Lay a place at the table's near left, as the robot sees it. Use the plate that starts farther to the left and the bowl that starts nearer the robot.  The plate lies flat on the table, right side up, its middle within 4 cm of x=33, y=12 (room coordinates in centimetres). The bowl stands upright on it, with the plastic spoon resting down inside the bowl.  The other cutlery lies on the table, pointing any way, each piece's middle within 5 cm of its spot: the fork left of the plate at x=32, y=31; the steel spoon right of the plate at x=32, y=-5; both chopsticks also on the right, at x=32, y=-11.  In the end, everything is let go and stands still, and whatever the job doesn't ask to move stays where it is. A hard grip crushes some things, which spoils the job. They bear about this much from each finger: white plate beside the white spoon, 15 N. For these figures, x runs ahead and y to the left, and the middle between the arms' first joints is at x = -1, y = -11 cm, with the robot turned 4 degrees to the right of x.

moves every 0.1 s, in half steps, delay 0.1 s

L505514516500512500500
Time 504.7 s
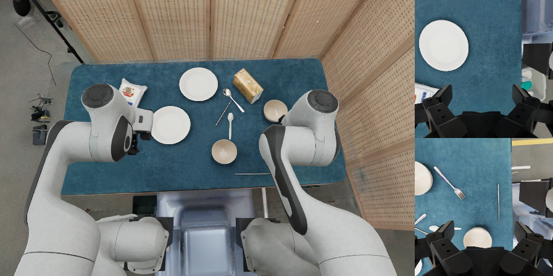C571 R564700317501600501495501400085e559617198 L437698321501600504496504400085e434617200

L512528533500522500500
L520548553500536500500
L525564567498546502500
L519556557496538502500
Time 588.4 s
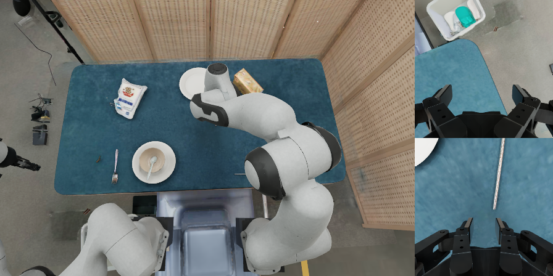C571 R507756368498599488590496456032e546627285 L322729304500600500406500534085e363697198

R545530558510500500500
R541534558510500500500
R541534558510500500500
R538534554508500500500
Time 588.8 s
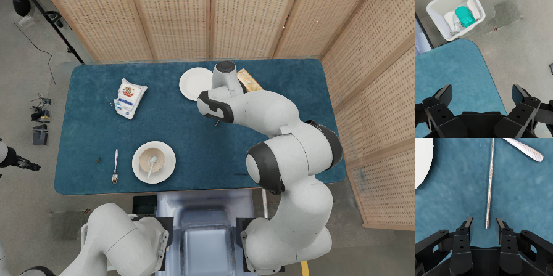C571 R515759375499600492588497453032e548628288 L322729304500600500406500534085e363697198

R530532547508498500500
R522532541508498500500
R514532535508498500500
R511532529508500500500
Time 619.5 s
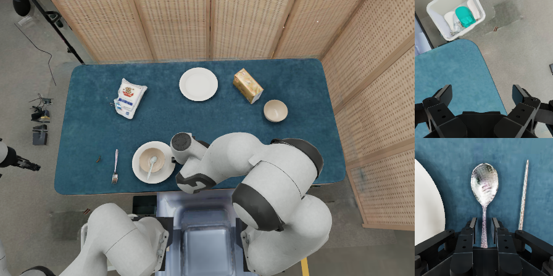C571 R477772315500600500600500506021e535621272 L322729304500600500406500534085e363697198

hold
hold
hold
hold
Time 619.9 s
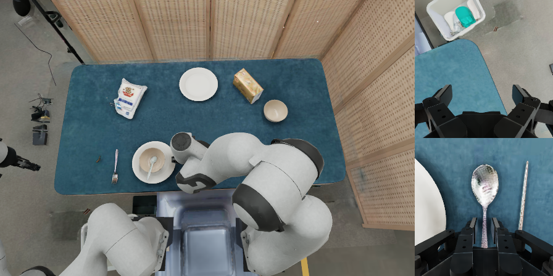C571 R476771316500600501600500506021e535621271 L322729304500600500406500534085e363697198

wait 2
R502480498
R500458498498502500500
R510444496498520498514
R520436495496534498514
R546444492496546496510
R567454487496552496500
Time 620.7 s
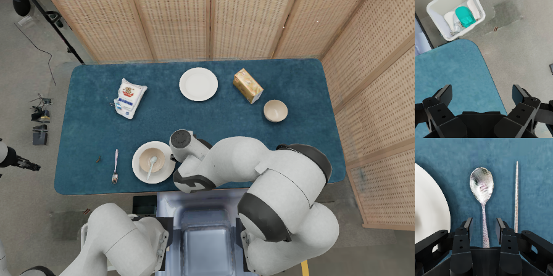C571 R477765316500600500600500496034e538618266 L322729304500600500406500534085e363697198

R587470482496552496500
R599480481496550496500
R591488480496540496500
R593492482498542496500
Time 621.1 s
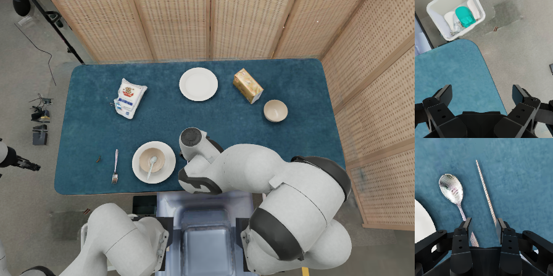C571 R488760314501600498596498471035e543614259 L322729304500600500406500534085e363697198

R593496482498546498500
R575496487498538498500
R577498490498540498500
R581498490500542500500
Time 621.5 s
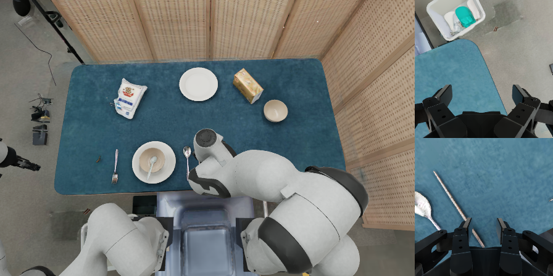C571 R501760311503600496588495453035e547611253 L322729304500600500406500534085e363697198

R566498491500536500500
R574498491500538500500
R578498492500544500500
R566498495502538500500
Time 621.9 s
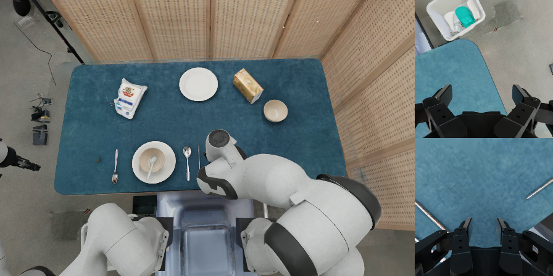C571 R512761309503600494577494437035e549610250 L322729304500600500406500534085e363697198

R574498493502540500500
R578498492502542498500
R566498493502536500500
R572498493502540500500
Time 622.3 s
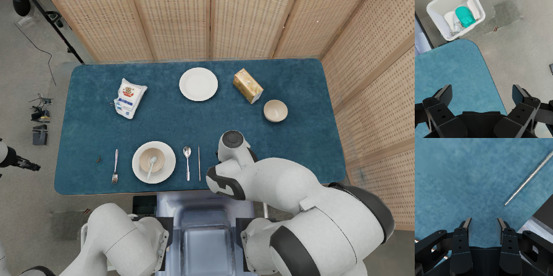C571 R524761307503600492563492423035e552609246 L322729304500600500406500534085e363697198

R578498494502544500500
R566498495502536500500
R574500495502536500500
R576502494502536498500
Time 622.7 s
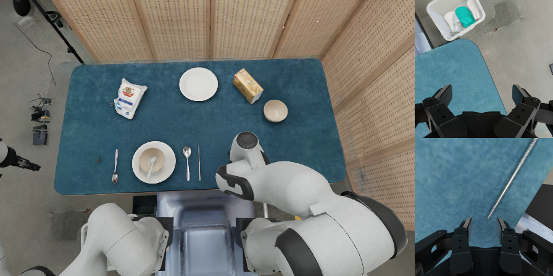C571 R534761306503600491547491412035e555609243 L322729304500600500406500534085e363697198

R578502494502536498500
R574506495502534498500
R564508497502532498500
R554508501502528498500
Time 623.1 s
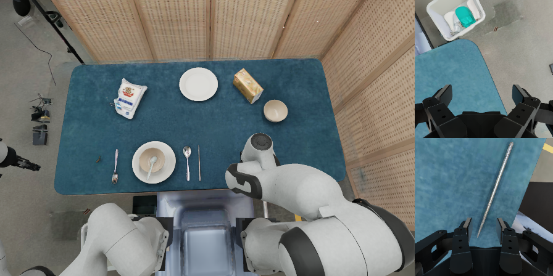C571 R545762304501599490531490405035e557609241 L322729304500600500406500534085e363697198

R544508502502524498500
R536508504502518498500
R528510505500518498500
R522514505500520498500
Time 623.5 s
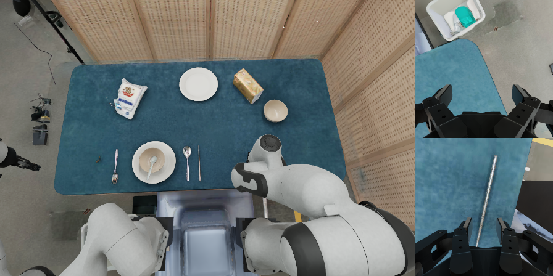C571 R551763303500599490519490402035e557609241 L322729304500600500406500534085e363697198

R520518505500520496500
R518522505500522496500
R518524505500522498500
R514522507498516498500
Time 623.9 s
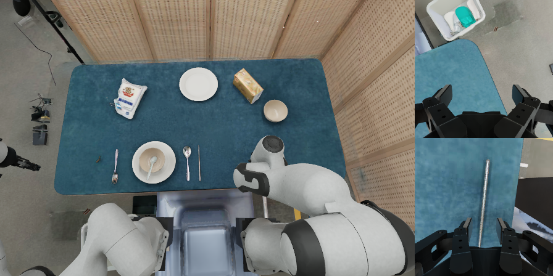C571 R553764302500599490509490401035e558609242 L322729304500600500406500534085e363697198

R510518508498510498500
R508512510
R505510512
R505508514
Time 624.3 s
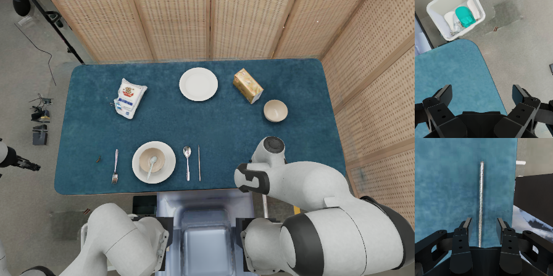C571 R554766302500599489504489401035e558609245 L322729304500600500406500534085e363697198

R505508514
R503508512
R502506510
R500504508
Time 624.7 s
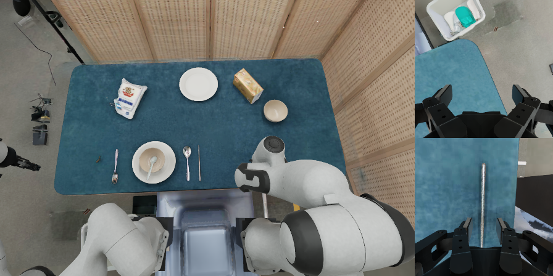C571 R555766303501599489503489401035e558609246 L322729304500600500406500534085e363697198

R500502504
hold
hold
hold
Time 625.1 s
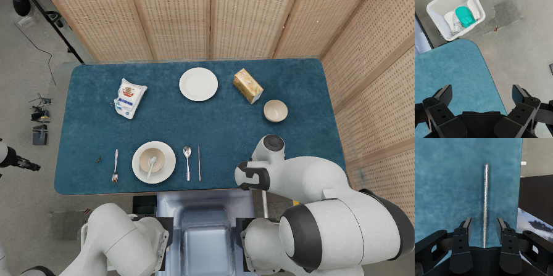C571 R555767303501599489503489401035e558609248 L322729304500600500406500534085e363697198

hold
hold
hold
hold
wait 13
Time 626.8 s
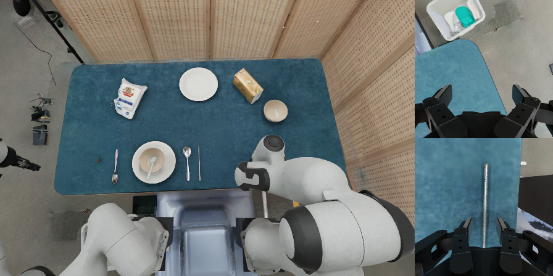C571 R555767303501599489503489401035e558609247 L322729304500600500406500534085e363697198

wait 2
R500506500
R500512500500502502500
R500514500
R500520500500504502500
R500526502500506502500
R500528502500506502500
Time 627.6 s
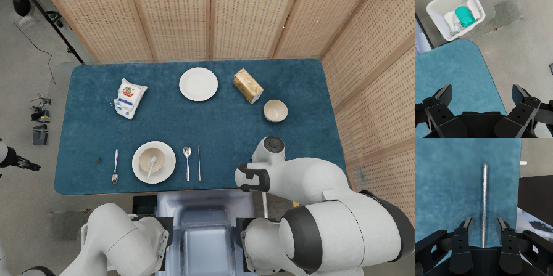C571 R555767303501599490503490401035e558609248 L322729304500600500406500534085e363697198

R500530502
R498532502
R498528502
R498526502
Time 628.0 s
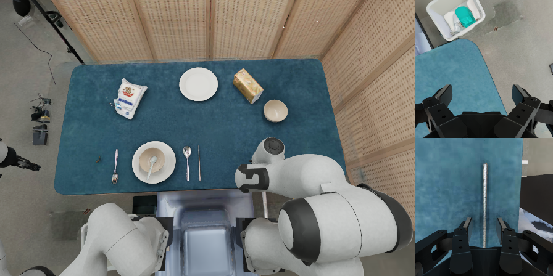C571 R555770303500600491501491400035e558610251 L322729304500600500406500534085e363697198

R500524504
R500522506
R500520506
R500518506
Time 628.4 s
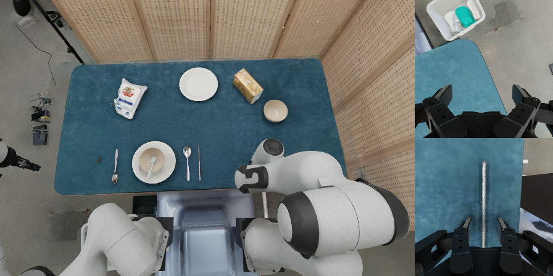C571 R555771302500600491501491400035e558610254 L322729304500600500406500534085e363697198

R500516506
R500516508
R500516508
R500518508
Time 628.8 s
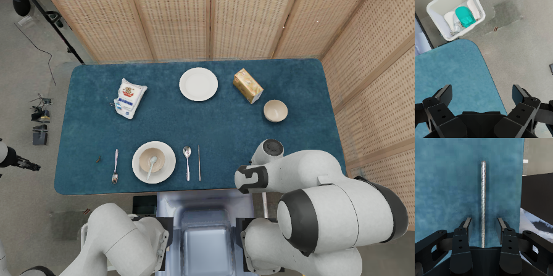C571 R555772302500600491501491400035e558611255 L322729304500600500406500534085e363697198

R500516508
R502516508
R502518506
R502518506
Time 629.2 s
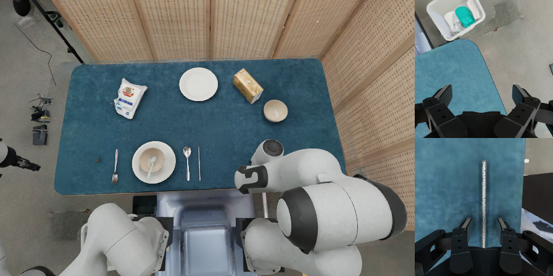C571 R555772302500600491501491400035e558611256 L322729304500600500406500534085e363697198

R502518506
R502520506
R502520504
R502520504
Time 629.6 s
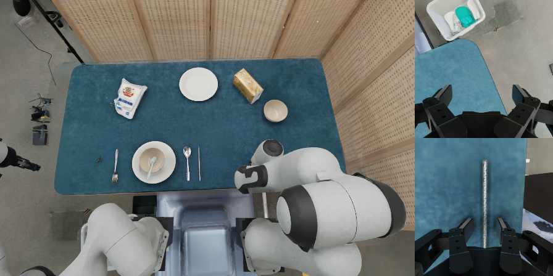C571 R555773303500600491501491400035e558611257 L322729304500600500406500534085e363697198

R502520504
R502520504
R500500500500500500500
hold
R500498500
hold
R500498500500500500465
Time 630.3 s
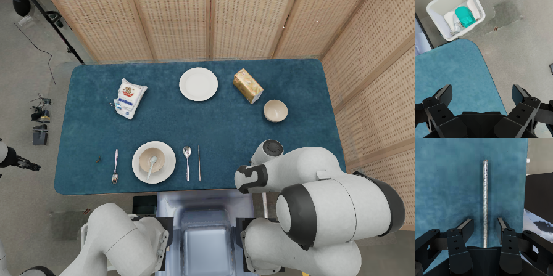C571 R555773303500600491500491400035e558611257 L322729304500600500406500534085e363697198

R500498500500500500465
R500500500500500500469
R498496496500500500478e498498492
R498500492498500500487
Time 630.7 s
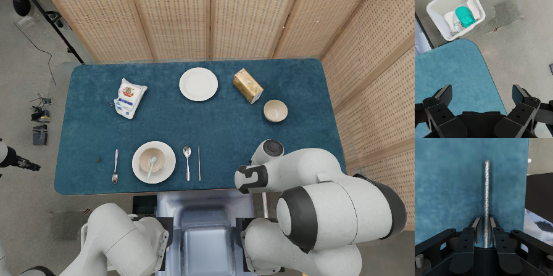C571 R555772304500600492500492400009e558611256 L322729304500600500406500534085e363697198

R498500492498500500495
R498500492498500500495
R498500492498500500495
R498500492
R498500492
R498500492
R498500492
R498500492
R498500494
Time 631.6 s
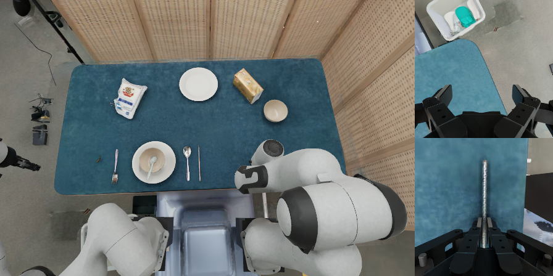C571 R555772303500600492500492400005e558611256 L322729304500600500406500534085e363697198

R498500496
hold
hold
hold
R498480508
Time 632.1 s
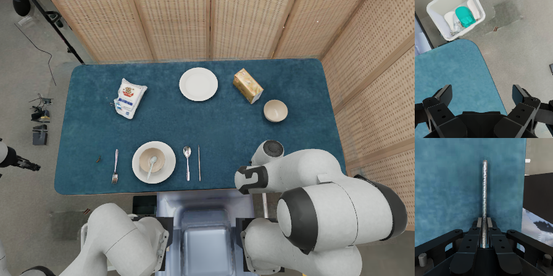C571 R555772303500600492500492400005e558611255 L322729304500600500406500534085e363697198

R495460520
R484442535502486502495
R474430551504472502495
R457434554506456502495
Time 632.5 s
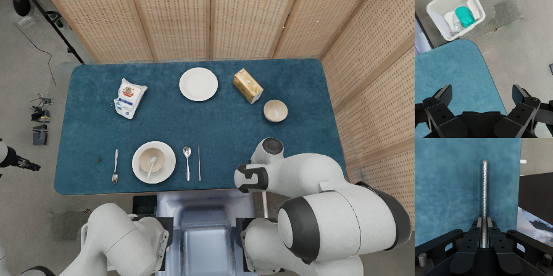C571 R554769303501599489503489401005e558610251 L322729304500600500406500534085e363697198

R448442552506448504495
R438460543506444504495
R430474537506442504495
R424486532504442504495
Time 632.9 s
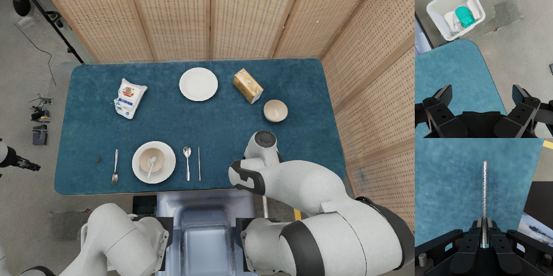C571 R546761308502600492527492404005e557609243 L322729304500600500406500534085e363697198

R420494530502442504495
R418498532502442504495
R418502534502442504495
R416506534502442504495
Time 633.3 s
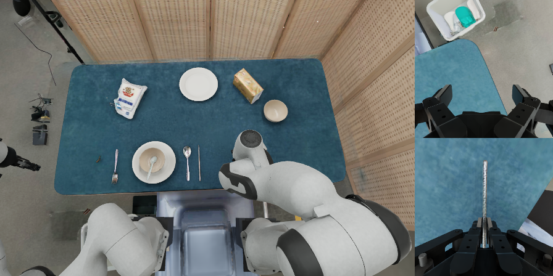C571 R535760309503600494553493415005e555609242 L322729304500600500406500534085e363697198

R416508536502440504495
R414508538502440504495
R414510540502440504495
R410510540502440504495
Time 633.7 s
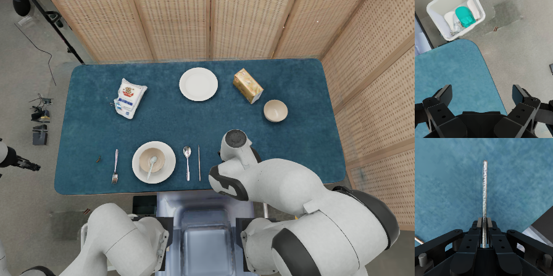C571 R523759310503600496575495434005e552609245 L322729304500600500406500534085e363697198

R406512542502440504495
R406518542502440504495
R408522540502442506495
R432522537500458504495
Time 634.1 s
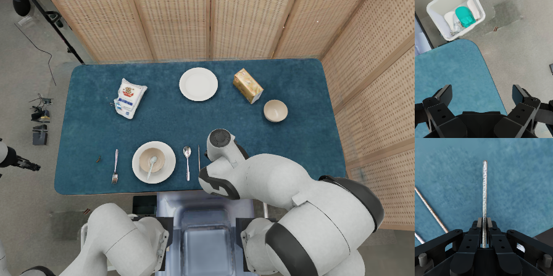C571 R510760312504600497590496457005e549610250 L322729304500600500406500534085e363697198

R440526535502456506495
R448530536502454506495
R456526534502462506495
R460532532502460506495
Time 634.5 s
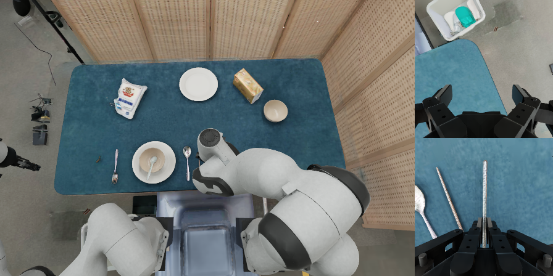C571 R503762313503600497597496477005e546612256 L322729304500600500406500534085e363697198

R464534532504460506495
R469534531504460506495
R475534529504470506495
R479532527502478504495
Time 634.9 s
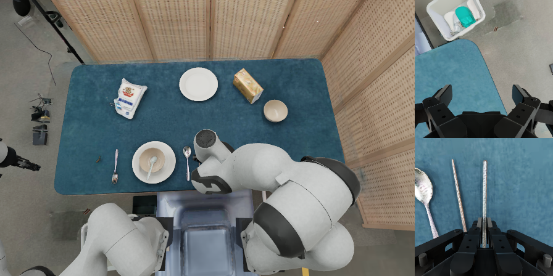C571 R500765314503600498600497494005e545614260 L322729304500600500406500534085e363697198

R483530527502482504495
R485530529504484504495
R487530531504484506495
R489526529504488506495
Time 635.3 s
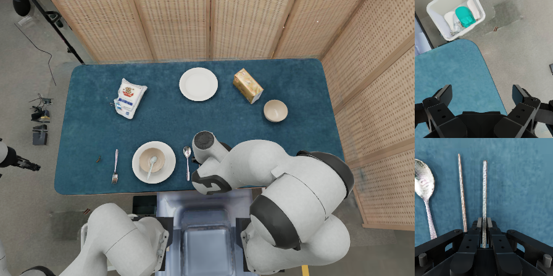C571 R499768314503600498600497501005e544615264 L322729304500600500406500534085e363697198

R489520529502492506495
R491516530502494504495
R491512532504494504495
R491510532504494504495
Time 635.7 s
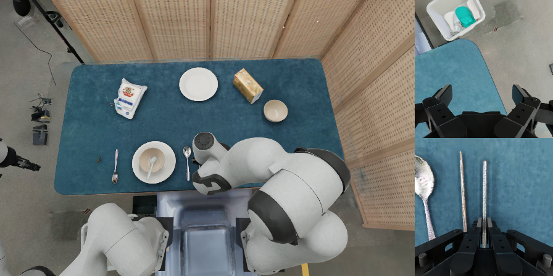C571 R499770314503600498600497503005e543616266 L322729304500600500406500534085e363697198

R491510530504494504495
R493510526502496504495
R495508516
R496506508
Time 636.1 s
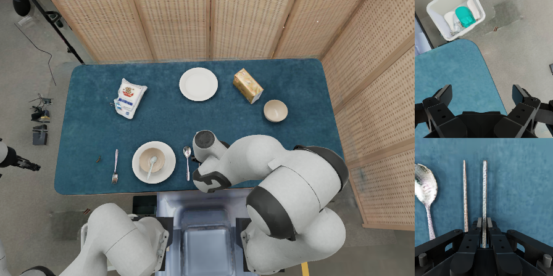C571 R498771317501600500600499505005e543617267 L322729304500600500406500534085e363697198

hold
hold
R502496500
R502496500
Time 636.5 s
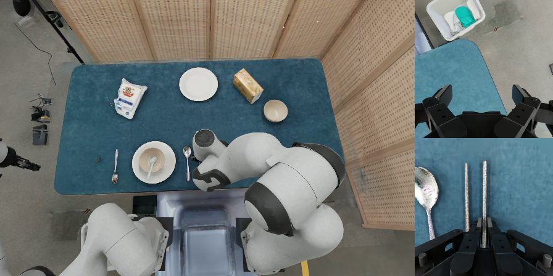C571 R497772318501600499600499506005e542618269 L322729304500600500406500534085e363697198

R502496498
R502496498
R502496498
R502496498
R502496498
R502496498
R502496498
R502496498
R502496498
R502498498
R502498496
R504500496
R504500496
R502500496
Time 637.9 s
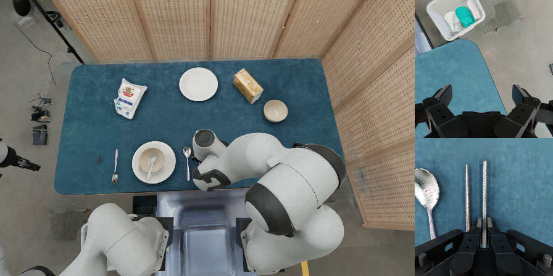C571 R497771318501600500600499506005e542617269 L322729304500600500406500534085e363696198

hold
hold
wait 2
R500500500500500500516
R500500500500500500516
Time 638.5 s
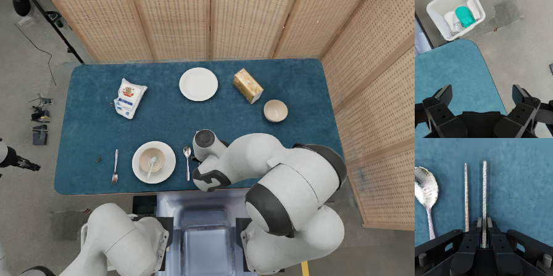C571 R497771318501600500600499506006e542617268 L322729304500600500406500534085e363696198

R500500500500500500514
R500500500500500500505
hold
hold
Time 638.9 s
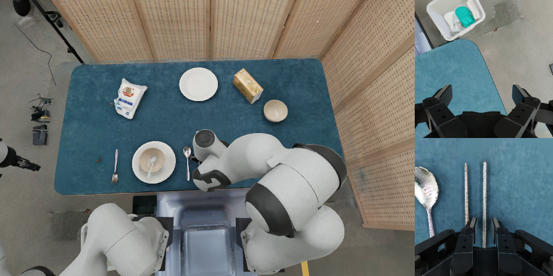C571 R497771318501600500600499506021e543617268 L322729304500600500406500534085e363696198

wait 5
R500480500
R500458500
R520426503
R538398506
R570390509
